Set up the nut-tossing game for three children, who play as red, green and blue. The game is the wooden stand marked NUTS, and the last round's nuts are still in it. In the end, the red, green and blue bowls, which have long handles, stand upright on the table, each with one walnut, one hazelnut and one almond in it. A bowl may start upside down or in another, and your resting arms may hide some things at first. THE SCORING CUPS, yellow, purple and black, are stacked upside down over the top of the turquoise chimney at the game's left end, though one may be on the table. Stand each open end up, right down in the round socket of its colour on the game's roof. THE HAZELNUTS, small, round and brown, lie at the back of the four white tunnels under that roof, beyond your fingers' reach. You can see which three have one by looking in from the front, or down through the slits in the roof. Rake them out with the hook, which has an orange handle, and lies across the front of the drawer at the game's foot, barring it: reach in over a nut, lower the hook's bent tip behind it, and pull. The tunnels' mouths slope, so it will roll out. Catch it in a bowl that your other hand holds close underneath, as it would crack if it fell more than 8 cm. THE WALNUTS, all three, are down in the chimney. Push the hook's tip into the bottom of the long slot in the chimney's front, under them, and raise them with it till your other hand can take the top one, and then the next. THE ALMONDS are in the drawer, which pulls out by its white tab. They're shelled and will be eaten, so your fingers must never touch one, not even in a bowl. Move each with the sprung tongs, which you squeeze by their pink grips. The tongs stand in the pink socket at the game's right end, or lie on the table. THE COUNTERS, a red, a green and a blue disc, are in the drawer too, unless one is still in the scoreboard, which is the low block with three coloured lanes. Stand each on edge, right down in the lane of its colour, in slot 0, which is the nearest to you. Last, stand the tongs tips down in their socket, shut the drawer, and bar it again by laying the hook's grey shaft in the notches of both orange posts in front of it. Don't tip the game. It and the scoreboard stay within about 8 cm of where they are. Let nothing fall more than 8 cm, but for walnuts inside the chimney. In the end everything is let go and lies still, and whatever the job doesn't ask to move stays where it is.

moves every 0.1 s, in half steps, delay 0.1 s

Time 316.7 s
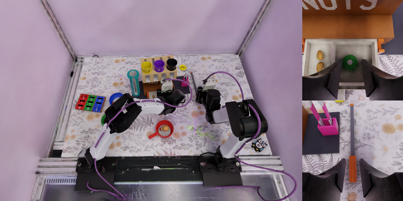C560 R567729396488534593599503511029 L514735392487549586599501514038

L498508499
L498508499
L498508499
L498506499
L498506499
L498506499
L498506499
L498506499
L498506499
L498506499
L495510497494500499500
L495514495488500501500
L493510498487500499500
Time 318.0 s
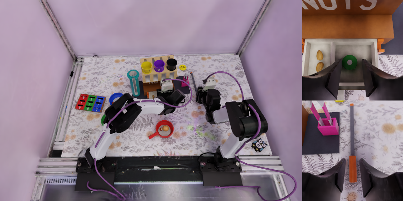C560 R567729396488534593599503511029 L514735392488549586599500514038

L492508500487498499500
L492506502490498500500
L494506501492498502500
L494504501494498501500
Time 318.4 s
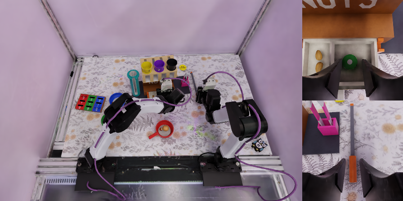C560 R567729396488534593599503511029 L514736392490552585599499513038

L492504502
L492504502
L492504502
L492504502
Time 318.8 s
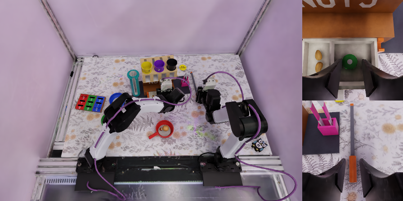C560 R567729396488534593599503511029 L514736391490554584599499513038

L494502501
L494502501
L494502501
L495502503
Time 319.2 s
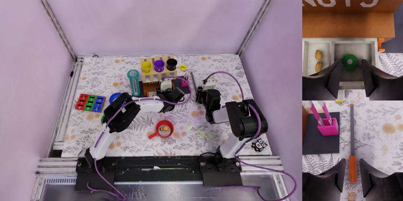C560 R567729396488534593599503511029 L514736391490555583599498513038

L495502503
L495502503
L495502503
L495502503
L495502503
L495502503
L497502503503498503462
L497502503503498503462
L502500501502500500472
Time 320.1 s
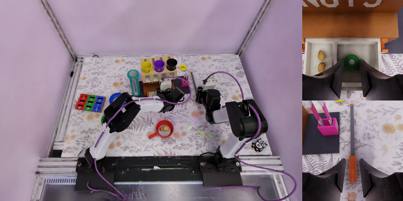C560 R567729396488534593599503511029 L513736392488554583599501514029

L504502499500502500472
L504502499500502498472
L504502499
L504502499
L498480490499500502490
L489460482495500505490
L490438478493500504490
L493414473492502502490
L476408452489504498490
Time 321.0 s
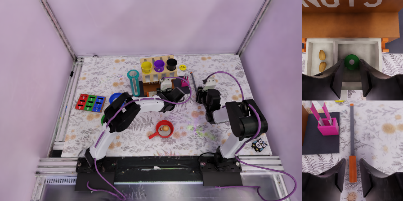C560 R567729396488534593599503511029 L512735391486556581599504514029

L462402437486504495490
L448406424486506493490
L454426437489504497490
L459440440488504493490
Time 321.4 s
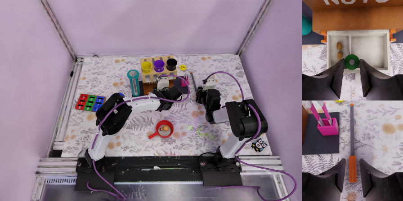C560 R567729396488534593599503511029 L505728383485562577599508512029

L471440447488506484490
L464436437487508482490
L478430452493506479490
L479426456492506477490
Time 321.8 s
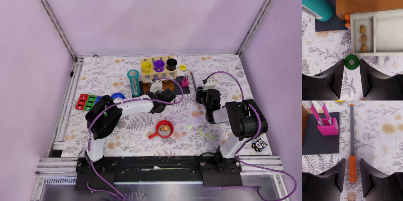C560 R567729396488534593599503511029 L493725373482569570598515510029

L475434457490508478490
L456444447485510481490
L469446456489508482490
L470444460489510480490
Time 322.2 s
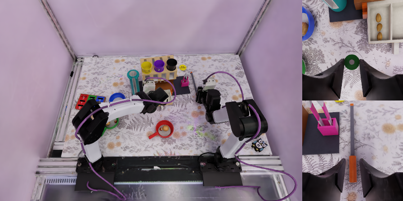C560 R567729396488534593599503511029 L486721368484574565599515507029

L468448462489510480490
L450452457483512481490
L465454465489510482490
L466454469489510480490
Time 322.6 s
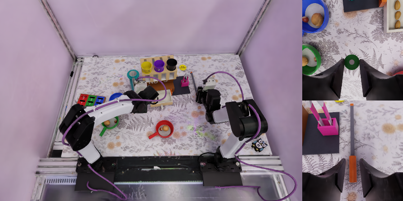C560 R567729396488534593599503511029 L474716362485580558599515504029

L461458468487512481490
L446460466483510481490
L465460476489510480490
L466462479489512480490
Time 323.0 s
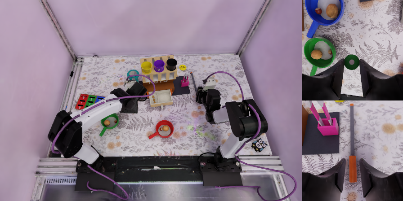C560 R567729396488534593599503511029 L463713358486586550599514502029

L462468480487514481490
L444470481485512479490
L466470486491510480490
L467470492491514480490
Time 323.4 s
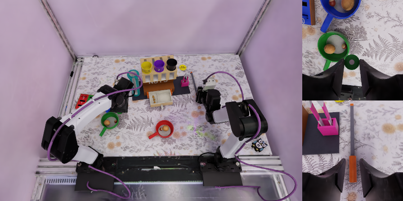C560 R567729396488534593599503511029 L451712357488591540599512501029

L467474498489518480490
L448474505487516481490
L467470510495512481490
L474468521498516482490
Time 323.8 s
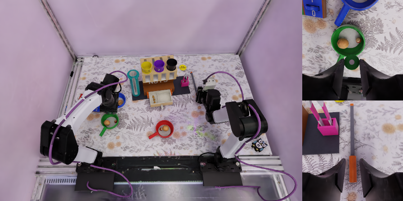C560 R567729396488534593599503511029 L439712354490595528599511500029

L475468533498518482490
L457472542496516483490
L462472540501512485490
L464476540499514486490
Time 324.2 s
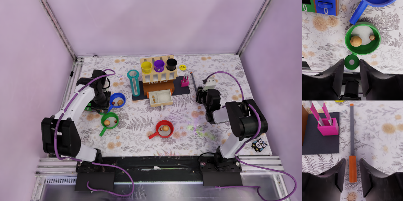C560 R567729396488534593599503511029 L429713356493598518600508496029

L465478543495516487490
L449482552493514487490
L460484547498512490490
L462488546496512491490
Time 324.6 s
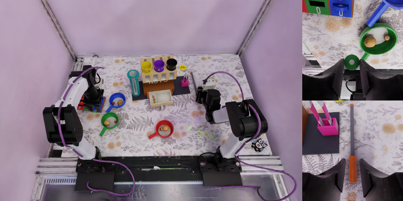C560 R567729396488534593599503511029 L419715360494600506600506493029

L463490550492514492490
L449496560488512493490
L461496551494508493490
L469504551493506496490
